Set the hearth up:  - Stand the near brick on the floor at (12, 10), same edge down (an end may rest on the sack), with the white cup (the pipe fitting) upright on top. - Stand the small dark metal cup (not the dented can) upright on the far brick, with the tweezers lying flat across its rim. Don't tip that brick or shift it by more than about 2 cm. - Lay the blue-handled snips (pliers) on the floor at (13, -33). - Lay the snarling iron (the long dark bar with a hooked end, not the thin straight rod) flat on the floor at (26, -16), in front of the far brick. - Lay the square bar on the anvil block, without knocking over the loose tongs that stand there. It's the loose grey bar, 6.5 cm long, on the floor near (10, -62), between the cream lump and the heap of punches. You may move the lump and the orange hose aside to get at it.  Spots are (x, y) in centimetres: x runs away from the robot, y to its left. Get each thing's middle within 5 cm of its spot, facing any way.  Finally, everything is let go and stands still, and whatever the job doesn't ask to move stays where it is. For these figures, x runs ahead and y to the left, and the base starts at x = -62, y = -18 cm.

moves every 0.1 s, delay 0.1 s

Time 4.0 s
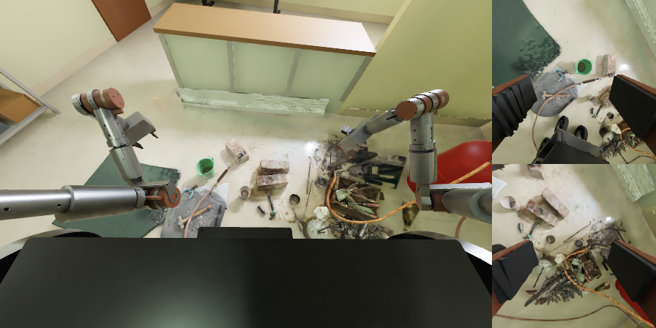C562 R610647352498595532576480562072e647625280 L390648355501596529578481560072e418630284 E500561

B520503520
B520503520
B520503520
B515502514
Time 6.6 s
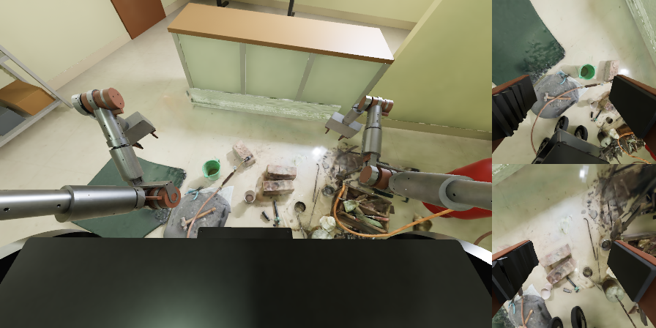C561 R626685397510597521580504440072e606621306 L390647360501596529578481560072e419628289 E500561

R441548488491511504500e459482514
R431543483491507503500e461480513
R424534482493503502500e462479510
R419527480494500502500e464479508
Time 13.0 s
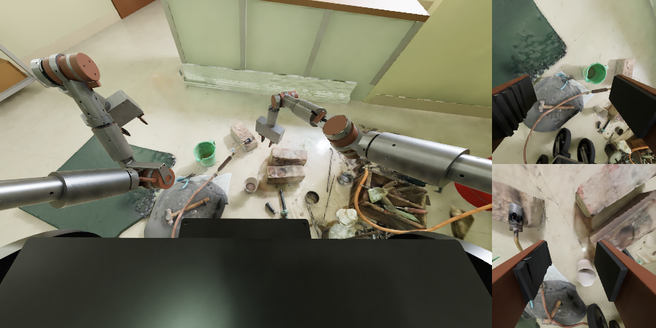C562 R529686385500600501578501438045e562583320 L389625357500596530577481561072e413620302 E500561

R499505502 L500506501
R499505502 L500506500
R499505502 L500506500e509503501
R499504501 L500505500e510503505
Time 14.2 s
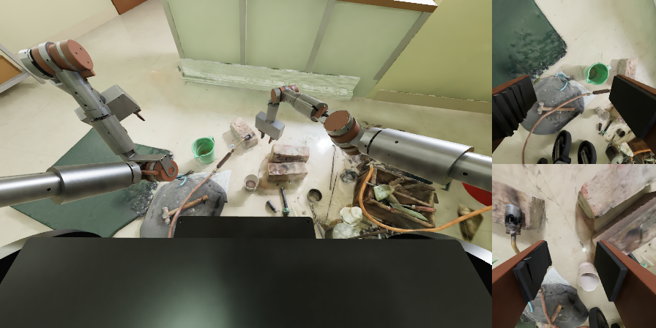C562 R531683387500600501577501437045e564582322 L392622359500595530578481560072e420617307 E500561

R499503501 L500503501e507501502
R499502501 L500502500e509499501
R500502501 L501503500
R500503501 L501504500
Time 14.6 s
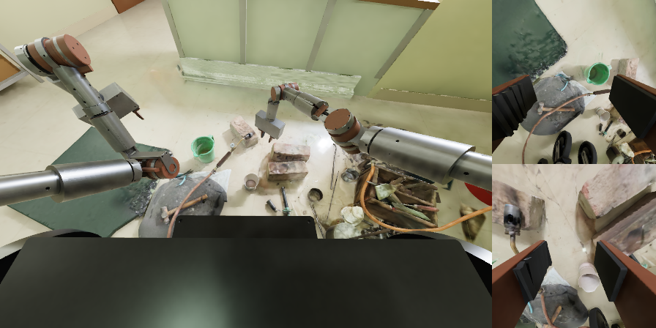C561 R529680389500600501577501436045e561580323 L389620361500595530578481560072e418614310 E500561

R499502501 L500503499
R499503501 L500502500
R500503501 L500503500e508499501
R500503501 L500504500e510498499
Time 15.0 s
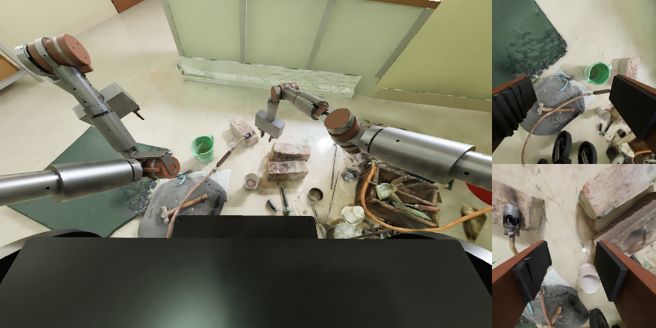C561 R527682389500600501576501435045e558581322 L387622363501596530579481559072e416616311 E500561

R499501500 L501501500
R499499500 L500499500
hold
hold
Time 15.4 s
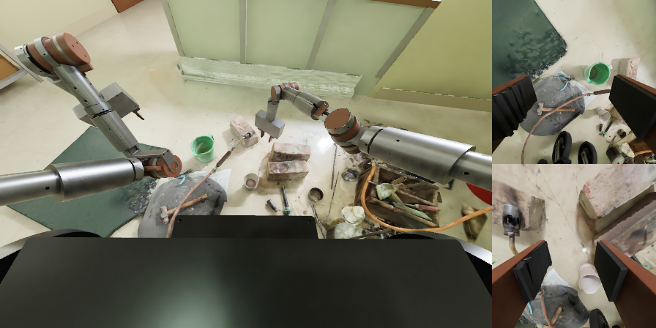C561 R527682389500600501576501435045e558581322 L387621363501595530579481559072e418615311 E500561

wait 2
R501501500e500502500
R504504500500496499500e501505498
R508508500500492499500e501510497
R511511499500490499500e502515495
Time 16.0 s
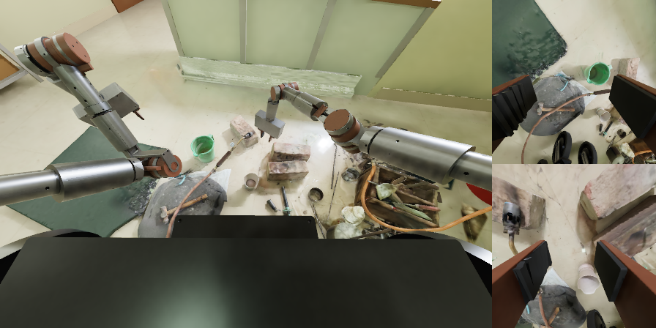C561 R528683389500600502580501441045e558583321 L387621363501595530579481558072e418615311 E500561

R511513498500486498500e503519493
R510514497500482498500e505523492
R508514496501479499500e506526490
R502515493501476500500e506530486
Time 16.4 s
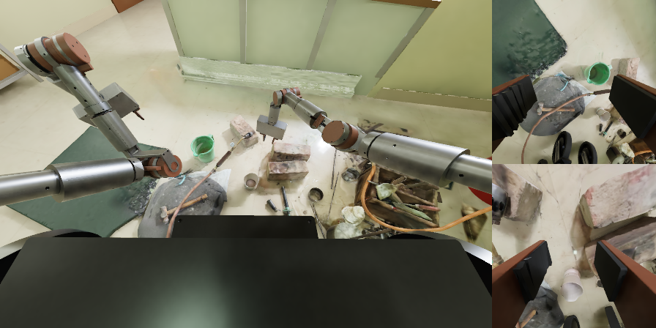C561 R531687388501600502592500460045e560590319 L387621363501595530579481558072e418615311 E500561

R496516487500473500500e508529487
R490515482500470501500e510531486
R486518476500468502500e511531484
R481519468499467502500e511527484
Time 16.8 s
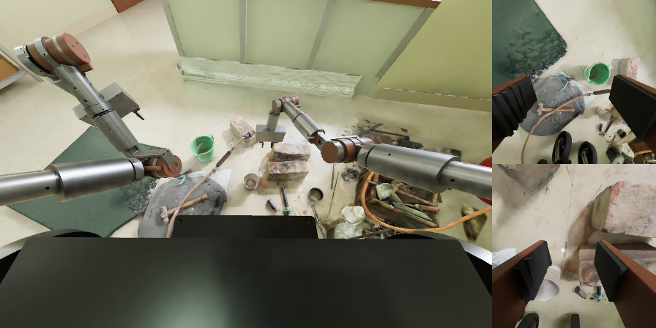C561 R527693382498600502600502504045e563602313 L387622363501595530579481559072e418615311 E500561

R478518461498466503500e511524485
R479517456497467504500e512523485
R481517454496470504500e511520486
R483515455496473503500e509516488
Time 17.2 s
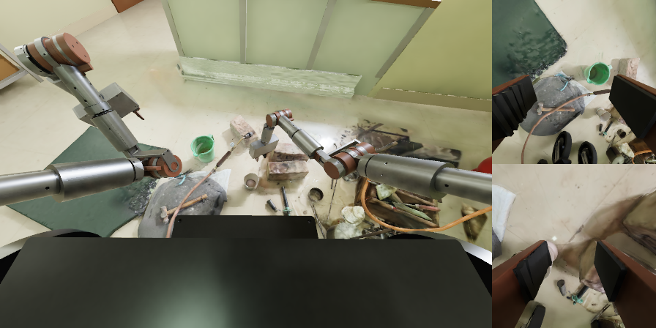C561 R517700365492600496585508552045e568613307 L387621363501595530579481559072e418615311 E500561

R487512459497478503500e509513490
R491509468497484503500e508511493
R496506482498490501500e503505496
R499502494500497500500e501502499
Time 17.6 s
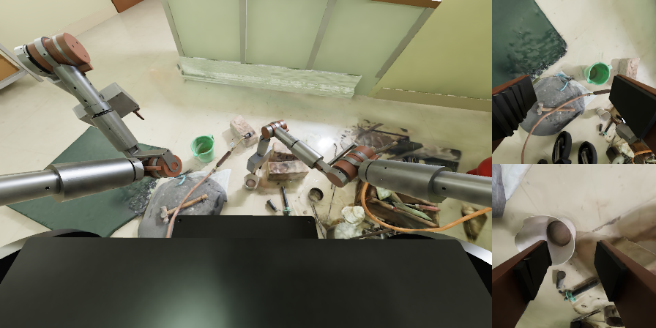C561 R512705349490599489565515574045e571618303 L387621363501595530579481559072e418615311 E500561

hold
hold
hold
hold
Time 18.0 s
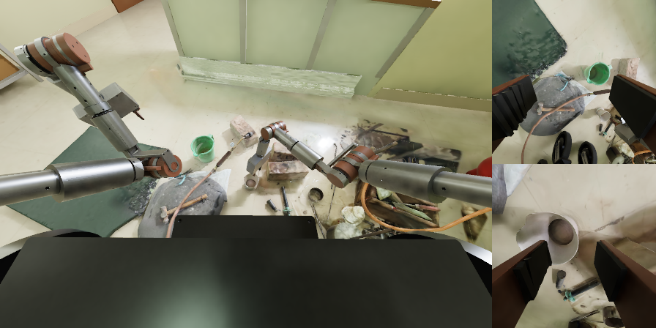C561 R511705348490599489564515575045e572618302 L387621363501595530579481559072e418615311 E500561

R502506501
R504510501
R503511500
R501512500
R500512498
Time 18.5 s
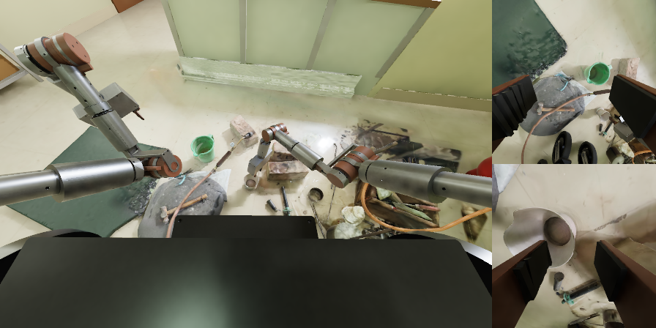C561 R513709348490599489564515575045e572618302 L387621363501595530579481559072e418615311 E500561

R499512498
R499512499
R499511498
R499510498
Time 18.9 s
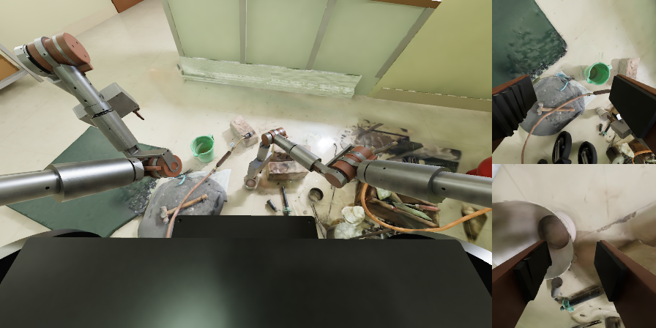C561 R513714347491599488564515575045e570618302 L387621363501595530579481559072e418615311 E500561

R498509499
R499508499
R499507499
R499504500500500500460
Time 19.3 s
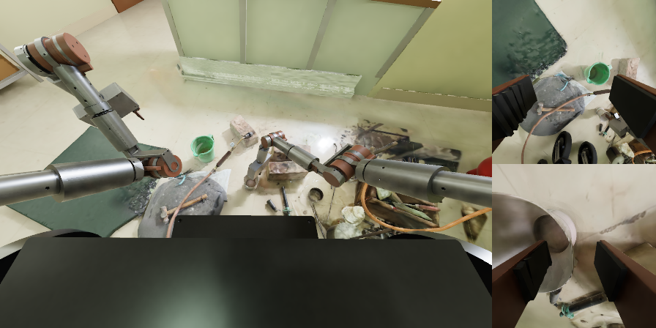C561 R512718347491599488564515575045e567616303 L387621363501595530579481559072e418615311 E500561

R499500500500500500460
R500499500500500500478
R500500500500500500493
R500501501500500500493
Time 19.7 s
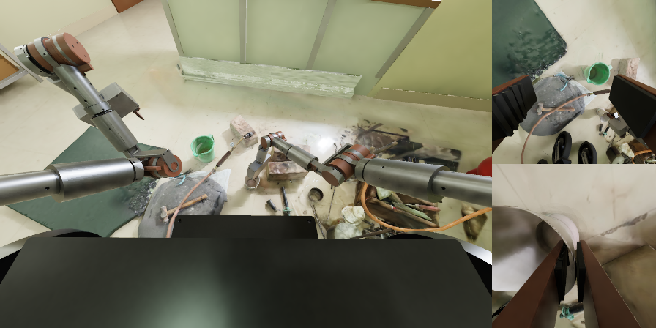C561 R511718347490599489564515575008e567616303 L387621363501595530579481559072e418615311 E500561

R500500501500500500493
R501494501
R501489502
R501488502
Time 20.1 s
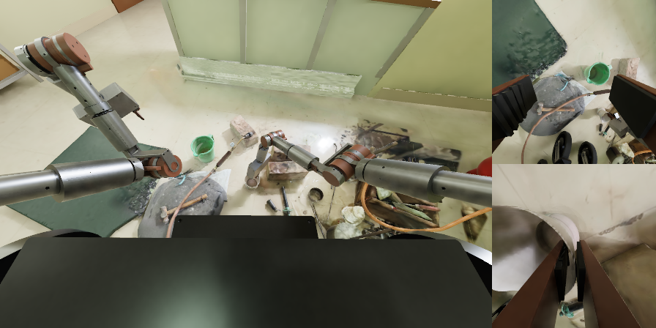C561 R512717348491599489564515575008e568616303 L387621363501595530579481559072e418615311 E500561

R502488501
R501488501
R501488502e509500504
R501487502e509500505
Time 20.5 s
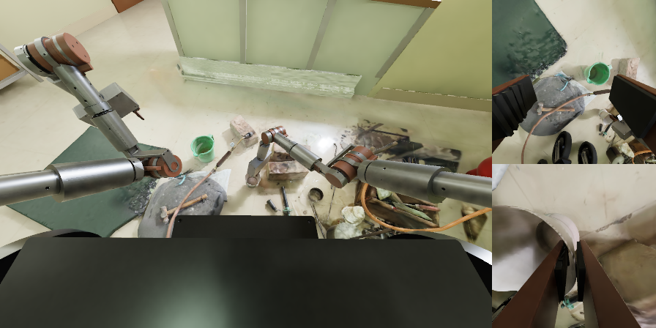C561 R512711348491599488564515575008e571618302 L387621363501595530579481559072e418615311 E500561

R502487502
R501487501
R500487501
R500487501
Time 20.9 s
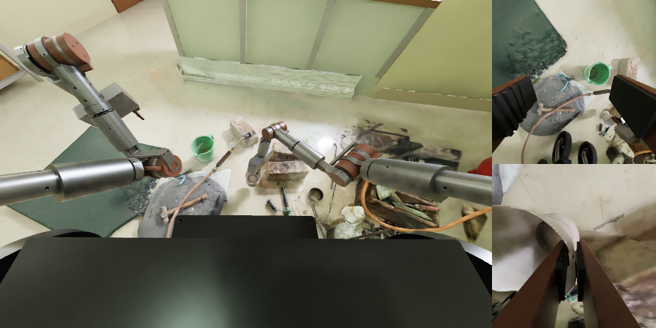C561 R513705348491599489564515575008e574618303 L387621363501595530579481559072e418615311 E500561

R500487501
R501488502
R501488501
R501487501
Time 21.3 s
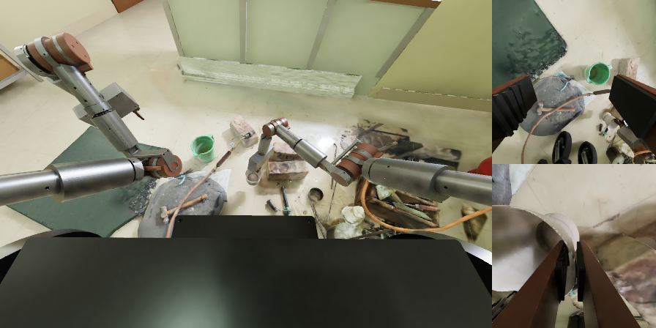C561 R513700348491599488564515575008e576618304 L387621363501595530579481559072e418615311 E500561

R500487501
R500487501
R501487502
R501487502
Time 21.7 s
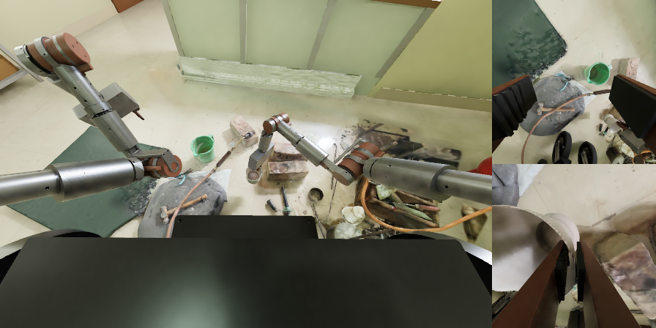C561 R513694348491599488564515575008e577618305 L387621363501595530579481559072e418615311 E500561

R500487501
R500487501
R500487501
R500493501
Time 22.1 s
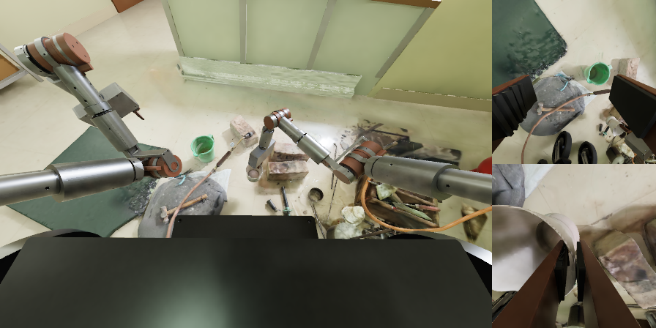C561 R513688349491599488564515575008e578618306 L387621363501595530579481559072e418615311 E500561

hold
hold
hold
R511502506e509500504
R540505519e533500511
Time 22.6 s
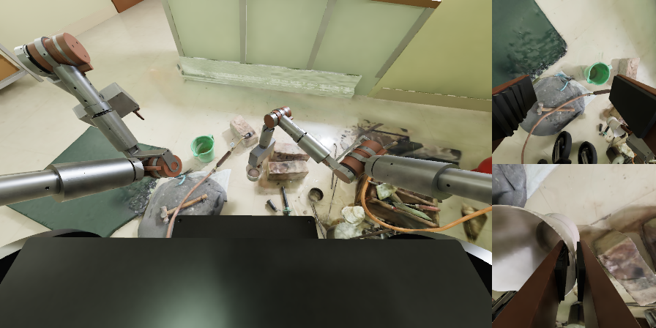C561 R514687349491599488564515575008e581617307 L387621363501595530579481559072e418615311 E500561

R574506532e559497517
R596504536e576492517
R601499533e578486513
R588495524e567484508
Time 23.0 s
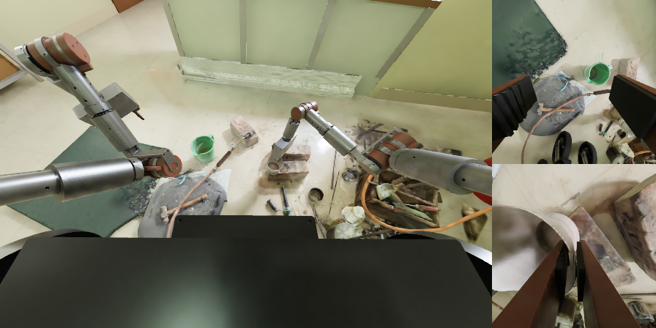C561 R546688360490599488564516575008e603615311 L387621363501595530579481559072e419615311 E500561

R557495514e543488503
R523498506e516495501
R504500501
hold
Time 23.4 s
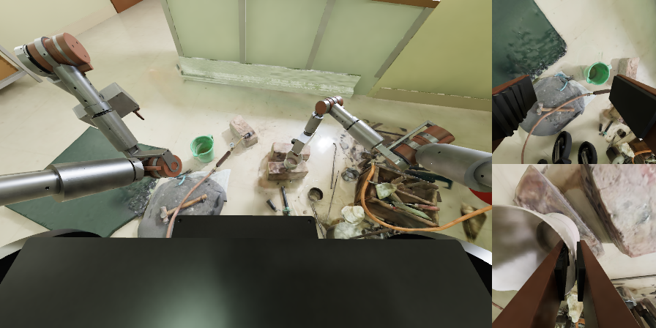C561 R566687365491599488565515575008e620611313 L387621363501595530579481559072e418615311 E500561

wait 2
R500506500
R500512500
R500512499
R500511499
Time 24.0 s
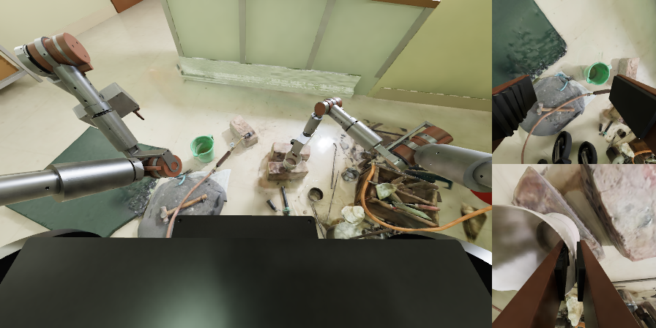C561 R566689366490599489564515575008e619612313 L387621363501595530579481559072e418615311 E500561

R500509500
R500507500
R500504500500500500530
R500501499500500500530
